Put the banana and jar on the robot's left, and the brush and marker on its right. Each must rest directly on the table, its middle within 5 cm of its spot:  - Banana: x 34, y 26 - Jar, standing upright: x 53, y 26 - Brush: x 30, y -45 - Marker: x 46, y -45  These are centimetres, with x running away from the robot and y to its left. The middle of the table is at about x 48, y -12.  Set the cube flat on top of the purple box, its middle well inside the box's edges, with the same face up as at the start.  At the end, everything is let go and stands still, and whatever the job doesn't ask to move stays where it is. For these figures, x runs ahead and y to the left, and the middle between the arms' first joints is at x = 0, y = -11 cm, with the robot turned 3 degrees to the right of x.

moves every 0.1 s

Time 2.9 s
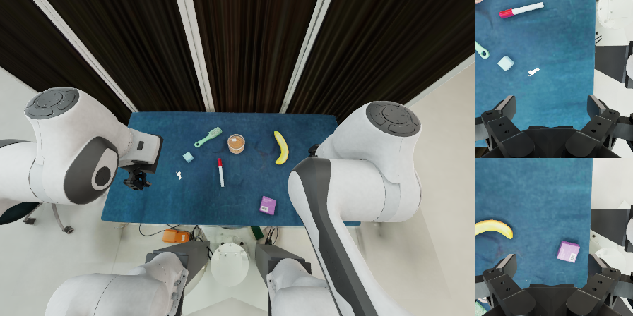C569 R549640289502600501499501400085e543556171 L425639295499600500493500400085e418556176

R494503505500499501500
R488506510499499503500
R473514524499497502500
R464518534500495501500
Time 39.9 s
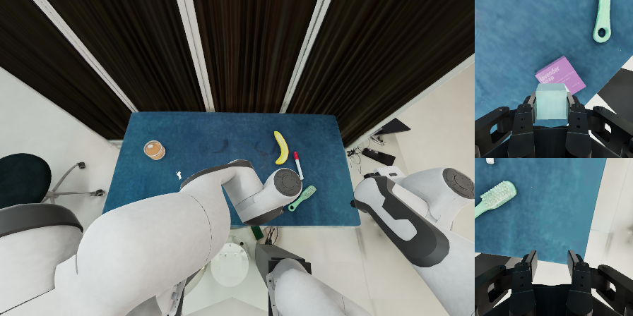C569 R607678275500600499599500516038e546548199 L524691276500600500563500423031e444555233

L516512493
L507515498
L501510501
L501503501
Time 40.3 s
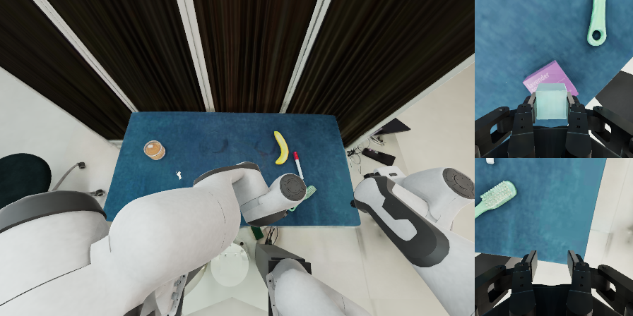C569 R607678275500600499599500516038e546548199 L526696275500600500564500423031e448557237

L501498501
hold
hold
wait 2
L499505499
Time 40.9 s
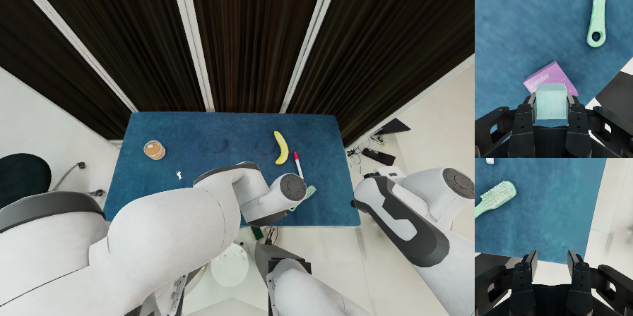C569 R607678275500600499599500516038e546548199 L526695275499600500564500423031e448557237

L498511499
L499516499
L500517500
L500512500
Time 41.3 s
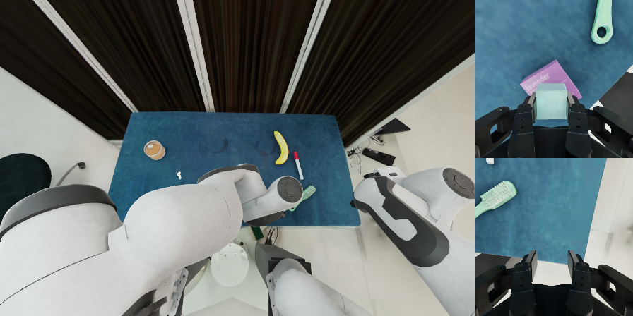C569 R607678275500600499599500516038e546548199 L526701275499600500564500423031e450559239

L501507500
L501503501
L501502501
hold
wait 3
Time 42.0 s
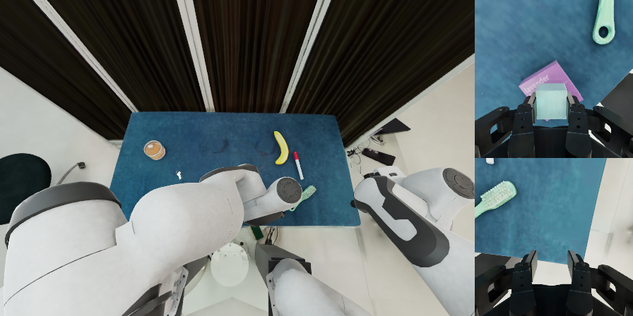C569 R607678275500600499599500516038e546548199 L526702275499600500564500423031e451559240

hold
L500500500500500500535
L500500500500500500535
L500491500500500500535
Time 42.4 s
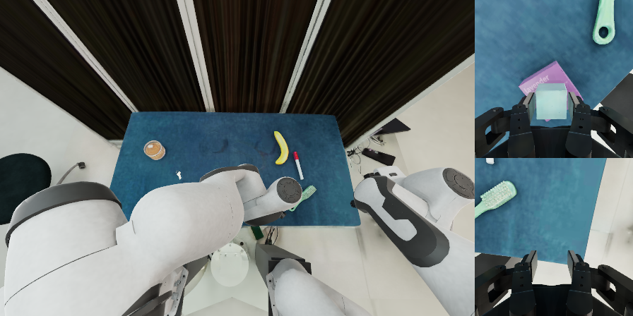C569 R607678275500600499599500516038e546548199 L526702275499600500564500423040e451559240

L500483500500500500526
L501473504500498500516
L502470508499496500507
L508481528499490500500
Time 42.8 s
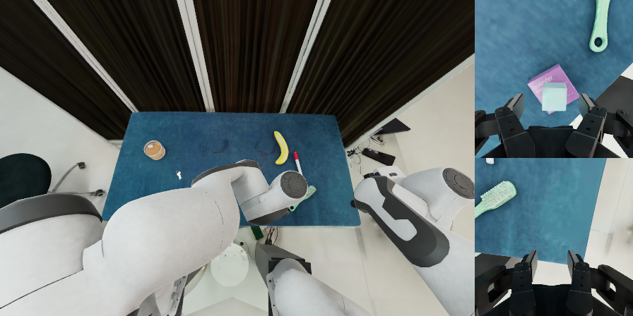C569 R607678275500600499599500516038e546548199 L527692278500600500568500427066e448557237

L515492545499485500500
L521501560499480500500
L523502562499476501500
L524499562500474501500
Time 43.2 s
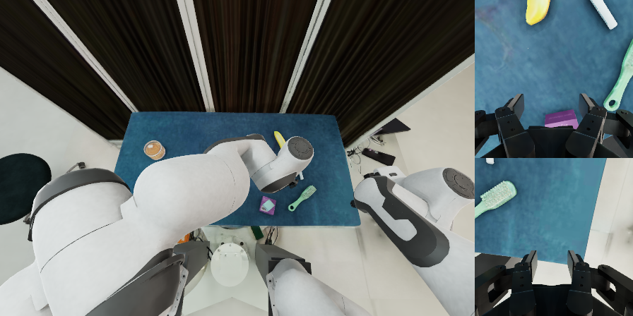C569 R607678275500600499599500516038e546548199 L535692303501600500588499453066e453565248

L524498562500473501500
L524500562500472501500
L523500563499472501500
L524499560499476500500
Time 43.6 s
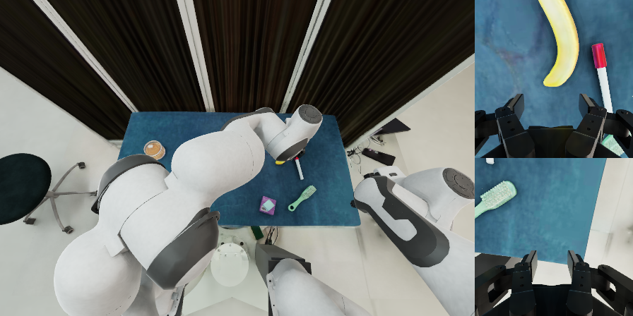C569 R607678275500600499599500516038e546548199 L545692329500600500600500493066e462578259

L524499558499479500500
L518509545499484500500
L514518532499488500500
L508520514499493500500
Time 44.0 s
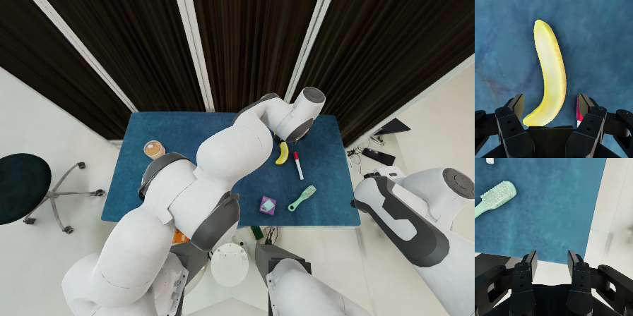C569 R607678275500600499599500516038e546548199 L551697346500600500599500515066e469595267

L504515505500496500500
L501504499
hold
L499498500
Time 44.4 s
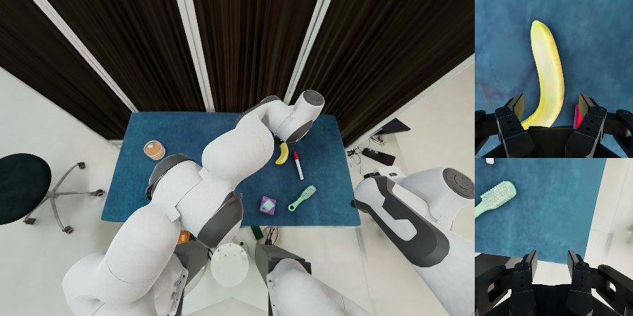C569 R607678275500600499599500516038e546548199 L552700347500600500598500518066e471598268

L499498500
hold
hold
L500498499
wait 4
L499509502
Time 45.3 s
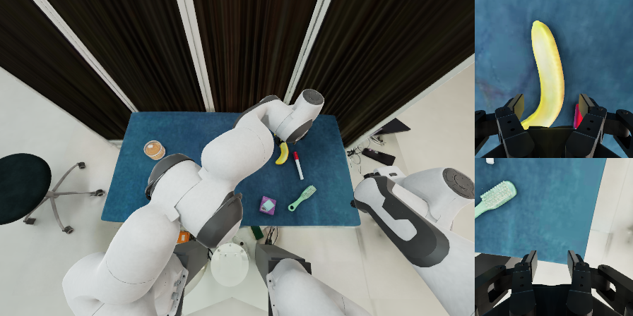C569 R607678275500600499599500516038e546548199 L552700347500600500598500518066e471599268

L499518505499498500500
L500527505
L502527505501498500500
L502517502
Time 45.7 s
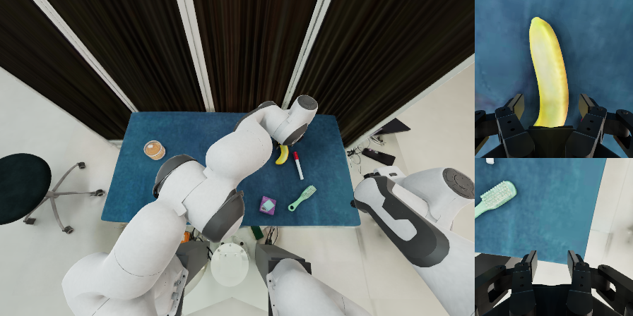C569 R607678275500600499599500516038e546548199 L551710348500600499598500520066e472604269

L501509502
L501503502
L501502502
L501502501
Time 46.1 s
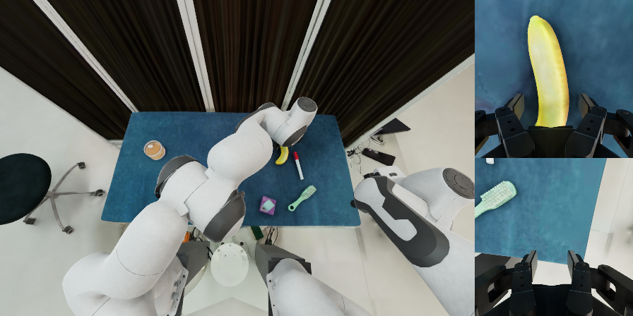C569 R607678275500600499599500516038e546548199 L551711348500600499598500520066e472605270

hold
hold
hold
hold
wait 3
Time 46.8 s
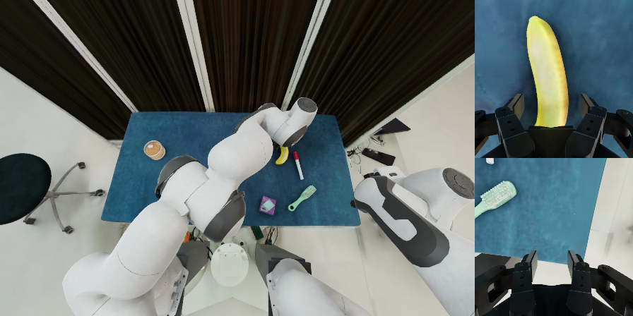C569 R607678275500600499599500516038e546548199 L552711349500600500598500520066e472605269

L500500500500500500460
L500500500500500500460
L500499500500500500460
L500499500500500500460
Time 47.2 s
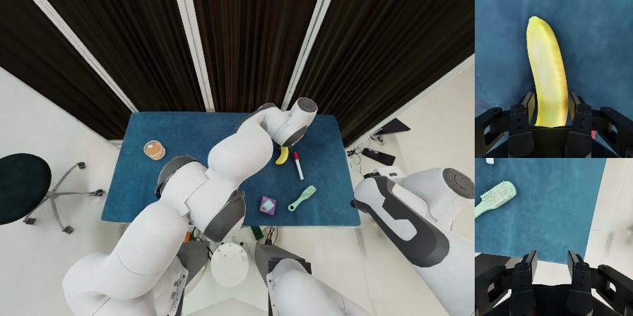C569 R607678275500600499599500516038e546548199 L552711349500600500598500520038e473605269

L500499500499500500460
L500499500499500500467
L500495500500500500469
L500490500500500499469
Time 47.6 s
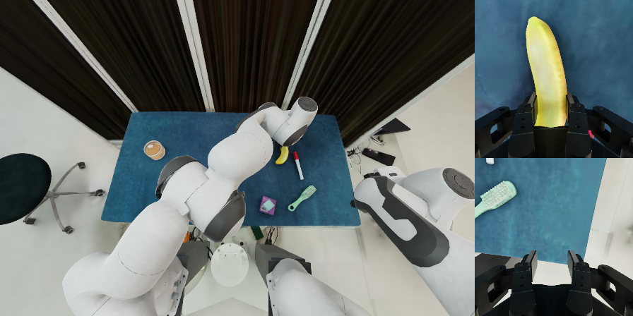C569 R607678275500600499599500516038e546548199 L552711349500600500598500520031e473605270

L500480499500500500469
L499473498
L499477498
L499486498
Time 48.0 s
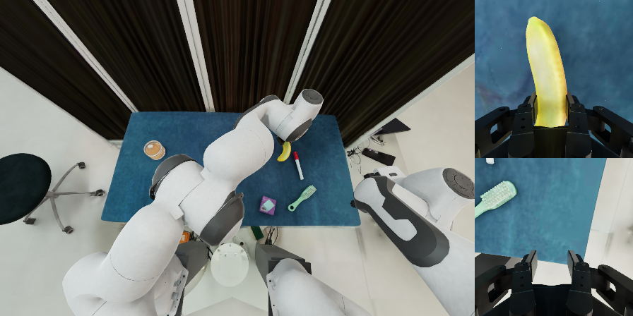C569 R607678275500600499599500516038e546548199 L552701349500600500598500520031e471600268

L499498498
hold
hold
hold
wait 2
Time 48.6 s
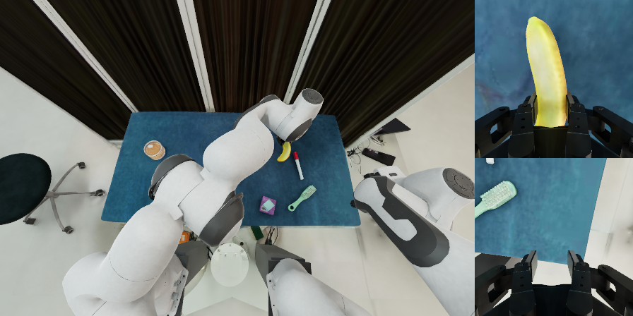C569 R607678275500600499599500516038e546548199 L552701349500600500598500520031e471600268

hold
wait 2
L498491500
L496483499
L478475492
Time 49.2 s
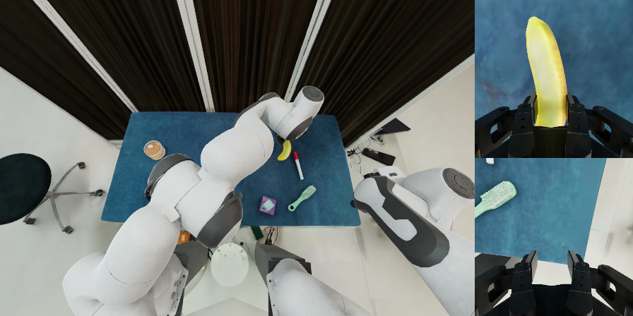C569 R607678275500600499599500516038e546548199 L550696348500600500598500520031e469595267

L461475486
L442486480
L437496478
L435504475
